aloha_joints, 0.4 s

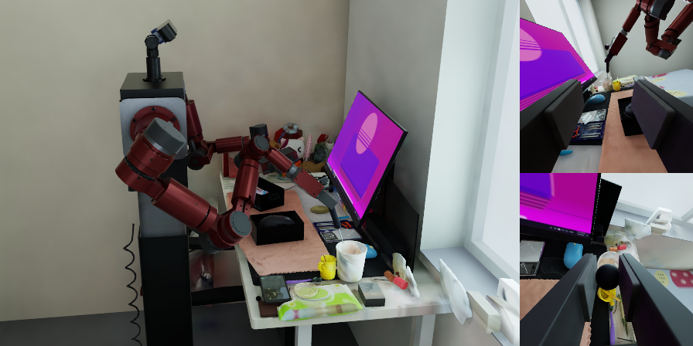R joints 140 -95 34 93 -8 -107 -136, 506 -272 225, 74 -19 -64, -2 -97 26, 20. L joints -103 -87 102 -87 -97 68 98, 450 144 195, 15 -99 7, -95 -16 -27, 45. Camera 79 -1767 882, 13 93 -34, 99 -14 0
[-1.802, -1.521, 1.786, -1.512, -1.686, 1.194, 1.709, 0.58, 2.452, -1.661, 0.592, 1.626, -0.147, -1.868, -2.371, 0.25]

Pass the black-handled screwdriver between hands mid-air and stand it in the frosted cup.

[-1.802, -1.521, 1.786, -1.512, -1.686, 1.194, 1.709, 0.57, 2.352, -1.573, 0.569, 1.531, -0.171, -1.659, -2.318, 0.09]
